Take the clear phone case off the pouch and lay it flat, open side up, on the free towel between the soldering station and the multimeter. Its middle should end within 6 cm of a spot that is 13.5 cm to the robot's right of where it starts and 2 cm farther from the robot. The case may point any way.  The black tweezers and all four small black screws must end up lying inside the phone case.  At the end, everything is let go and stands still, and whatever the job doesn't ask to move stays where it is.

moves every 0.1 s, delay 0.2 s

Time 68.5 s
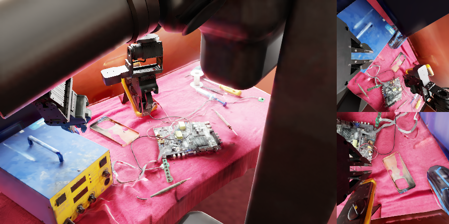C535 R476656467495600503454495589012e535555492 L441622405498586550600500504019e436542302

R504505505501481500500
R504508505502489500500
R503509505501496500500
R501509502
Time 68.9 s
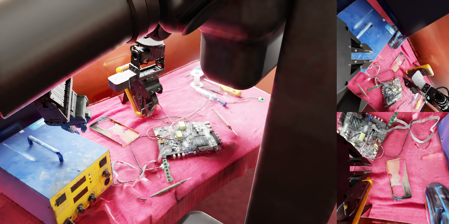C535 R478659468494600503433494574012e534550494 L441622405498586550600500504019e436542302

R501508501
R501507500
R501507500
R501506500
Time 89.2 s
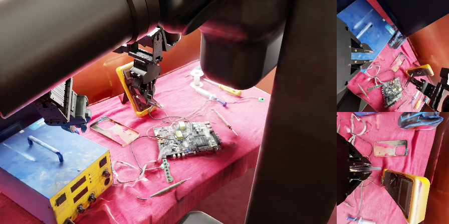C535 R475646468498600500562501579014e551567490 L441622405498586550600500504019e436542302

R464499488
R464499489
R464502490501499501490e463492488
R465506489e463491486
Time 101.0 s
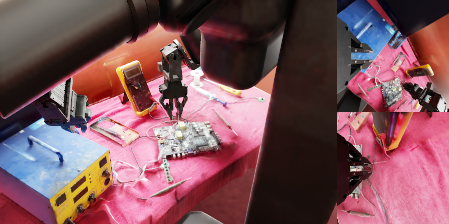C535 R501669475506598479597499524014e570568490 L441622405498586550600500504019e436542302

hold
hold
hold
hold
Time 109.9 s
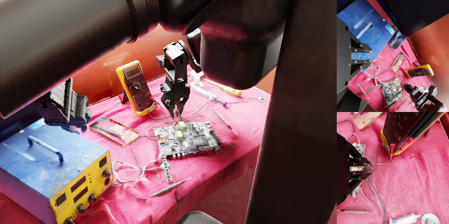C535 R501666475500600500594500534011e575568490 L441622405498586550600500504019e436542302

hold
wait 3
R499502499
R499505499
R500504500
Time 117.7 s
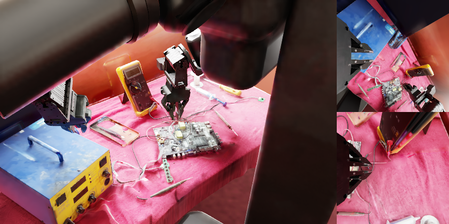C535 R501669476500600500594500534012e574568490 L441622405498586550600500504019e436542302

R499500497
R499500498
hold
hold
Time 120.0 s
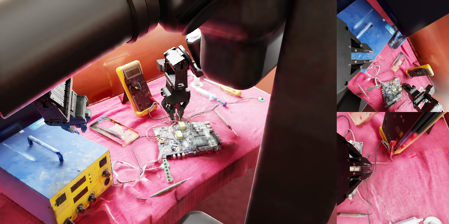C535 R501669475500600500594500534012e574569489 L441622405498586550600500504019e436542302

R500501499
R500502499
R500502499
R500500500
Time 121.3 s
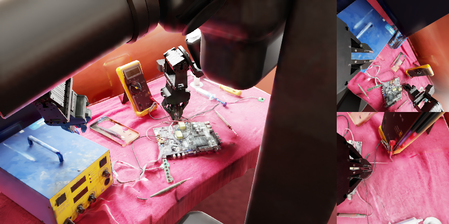C535 R501670475500600500594500534005e574569489 L441622405498586550600500504019e436542302

hold
hold
hold
hold
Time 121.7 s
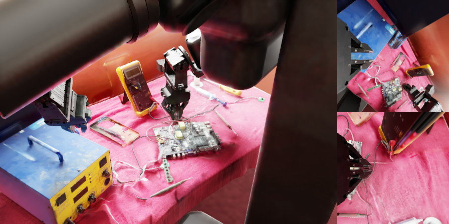C535 R501670475500600500594500534005e574569489 L441622405498586550600500504019e436542302

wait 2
R500478500
R500456500
R497467503
R497489503
R501500500
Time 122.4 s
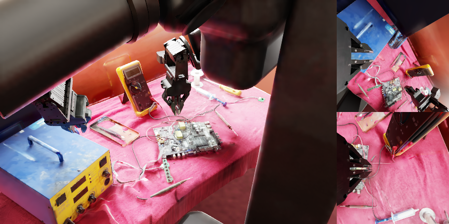C535 R501659475500600500594500534005e576566491 L441622405498586550600500504019e436542302

R501500501
hold
R496488496500499500496
R492476490500497500496
R482480483500493501496
R476490479500489501496
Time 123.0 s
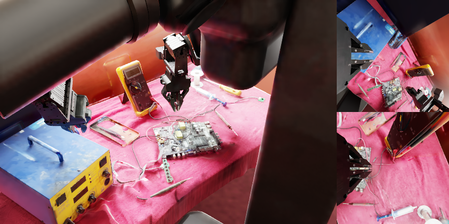C535 R500655473501600500593499536005e575565492 L441622405498586550600500504019e436542302

R471496477500488501496
R468498482500490500496
R466499487500488500496
R464499491500486501495
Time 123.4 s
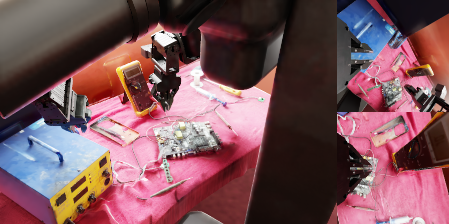C535 R490652465500600500587500549005e566567491 L441622405498586550600500504019e436542302

R463499495500487501496
R462499497500488500496
R462499498500488500496
R462499499500488501496
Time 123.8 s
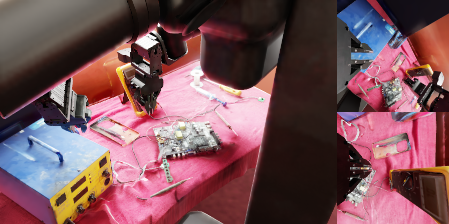C535 R478652462500600500577500563005e554568489 L441622405498586550600500504019e436542302

R464504500501488500496
R465509500501487500496e454489487
R473516499501491500496
R482518502501496500496
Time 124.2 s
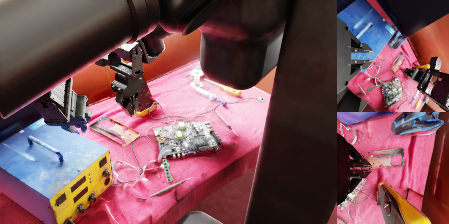C535 R462655460500600499563501578005e536566484 L441622405498586550600500504019e436542302

R490518500
R494510501
R497509500
R498510500
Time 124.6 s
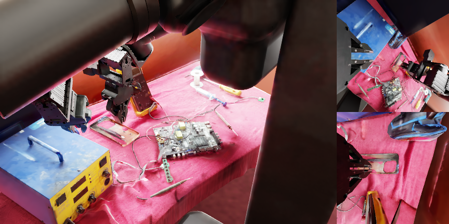C535 R457661461500600500560500580005e527565479 L441622405498586550600500504019e436542302

R500510498
R500509498
R500508498
R500507498
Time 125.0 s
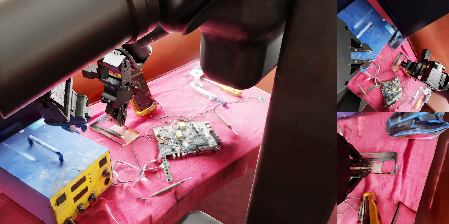C535 R456664461500600500560500580005e525566477 L441622405498586550600500504019e436542302

R500507498
R501507498
R501506498
R500504498
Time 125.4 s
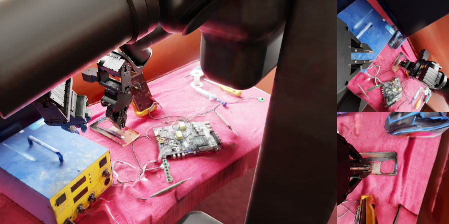C535 R456667461500600500560500580005e524566476 L441622405498586550600500504019e436542302

R500502498
R500501498
hold
hold
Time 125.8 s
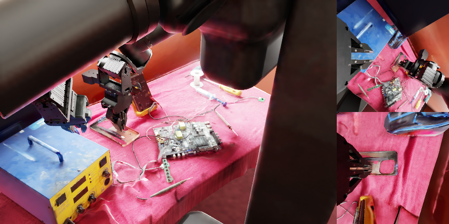C535 R456668461500600500560500580005e523566475 L441622405498586550600500504019e436542302

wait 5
R500500500500500500514
R500500500500500500509
R500500500500500500506
hold
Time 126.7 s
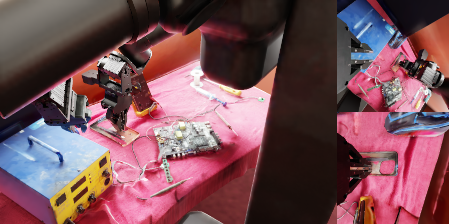C535 R456668461500600500560500580010e523566475 L441622405498586550600500504019e436542302

hold
hold
R501486499
R501472499
R504467497
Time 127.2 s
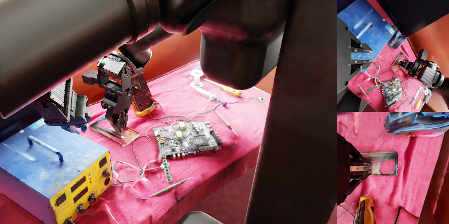C535 R456667460500600500560500580013e524566476 L441622405498586550600500504019e436542302

R507468494
R515476487500506501500
R520483482500513501500
R525492478499513500500
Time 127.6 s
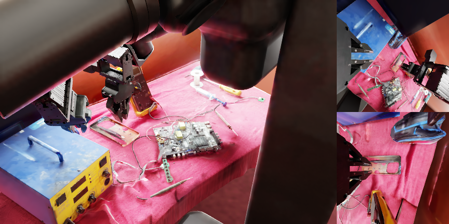C535 R459655458500600501561499579013e531566482 L441622405498586550600500504019e436542302

R526497476499511500500
R527500477499511500500
R527501476499511500500
R527501477499511499500
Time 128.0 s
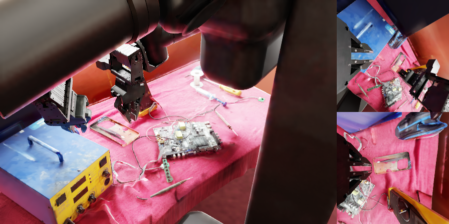C535 R469652449499600501576500566013e544572483 L441622405498586550600500504019e436542302

R527500476499511499500
R527500477500511500500
R528501476499511500500e517506497
R529501476499511499500e515505497
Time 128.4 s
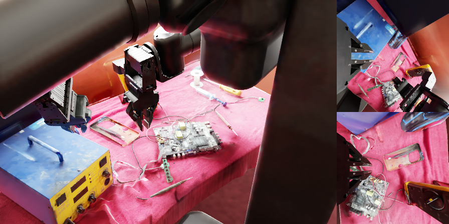C535 R478652441500600501584500554013e552576481 L441622405498586550600500504019e436542302

R528501478500510499500
R527502476499511500500
R529504476499512499500
R519503485499507499500
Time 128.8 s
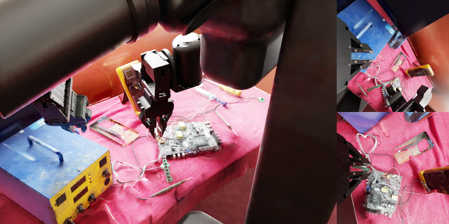C535 R488652432499600501592501539013e558579478 L441622405498586550600500504019e436542302

R514507487499505499500e500501498
R512510490500507500500e498502497
R513511488500505500500
R508506492500503500500
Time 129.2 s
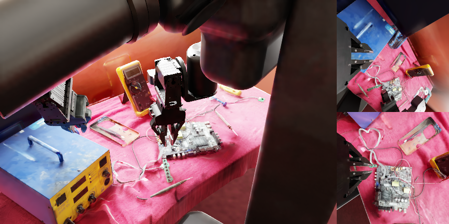C535 R497655425500600500596500527013e562583474 L441622405498586550600500504019e436542302

R505508496
R502510499e494498502
R503510499e492497504
R501507500
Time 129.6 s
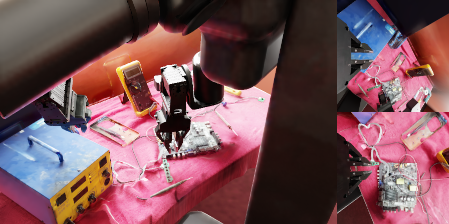C535 R499659423500600499597500524013e562583473 L441622405498586550600500504019e436542302

R501506500
R501505500
R502505499
R502505499e492497503
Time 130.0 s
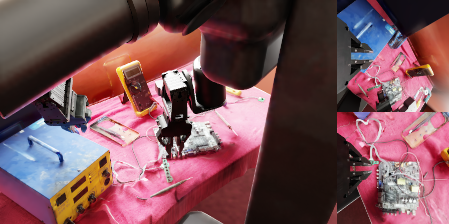C535 R499661423500600500597500524013e561583474 L441622405498586550600500504019e436542302

R502505499e490496504
R499502502
hold
hold
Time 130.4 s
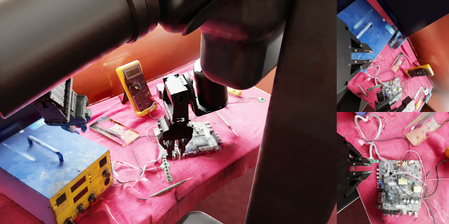C535 R500663422500600500597500525013e559582474 L441622405498586550600500504019e436542302

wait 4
R500503499
R500505499
R501505499
R501505498
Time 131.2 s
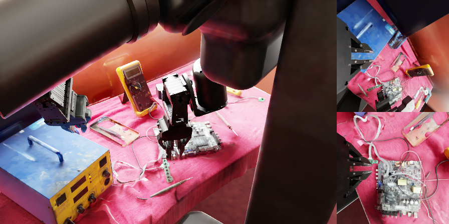C535 R500664422499600500597500524013e559582474 L441622405498586550600500504019e436542302

R501506498e493498501
R502506498e492498502
R500505501
R500505500
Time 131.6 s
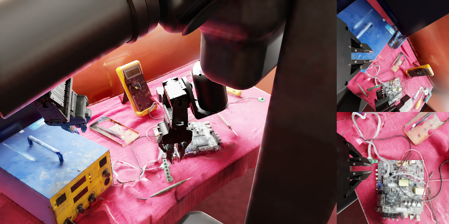C535 R500666422500600500597500524013e557582474 L441622405498586550600500504019e436542302

R500505500
R501505499
R501506499
R501506498e494499500
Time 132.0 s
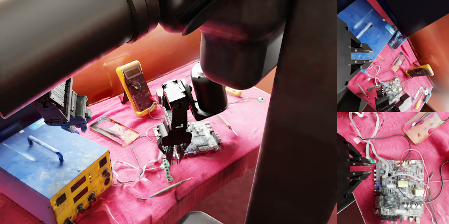C535 R499668422499600500597500524013e556582474 L441622405498586550600500504019e436542302

R501504499e494498501
R500500500
hold
R500499500
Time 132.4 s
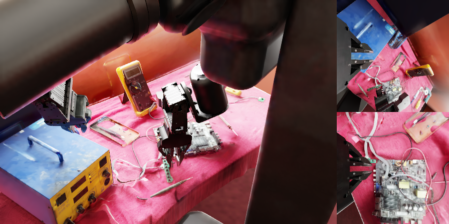C535 R500669422500600500597500524013e555582474 L441622405498586550600500504019e436542302

hold
hold
hold
R502500501
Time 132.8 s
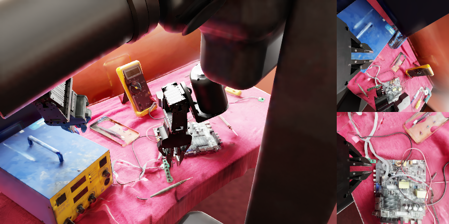C535 R500669422500600500597500524013e555582474 L441622405498586550600500504019e436542302

R503500501
R503500502
R502501501
R501502501
R501502501
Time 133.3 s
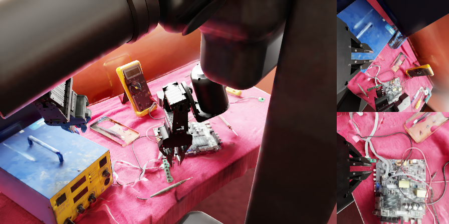C535 R500669422500600500597500524013e555582474 L441622405498586550600500504019e436542302

R501502500
R501502500e494498502
R500500500
hold
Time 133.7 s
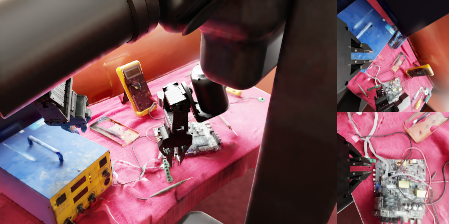C535 R500669422500600500597500524013e555582474 L441622405498586550600500504019e436542302

R501499500
hold
hold
hold
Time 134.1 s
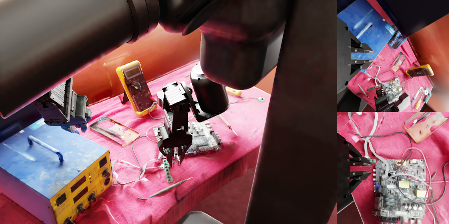C535 R500669422500600500597500524013e554581475 L441622405498586550600500504019e436542302

hold
hold
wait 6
R500501500500501500487
R500501500500501500487
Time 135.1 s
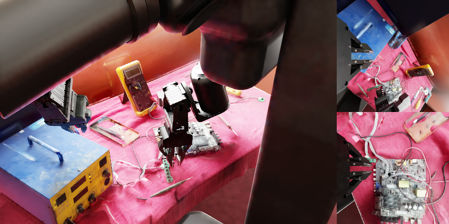C535 R500669422500600500597500524013e554581475 L441622405498586550600500504019e436542302

R500501499500500500494
hold
hold
hold
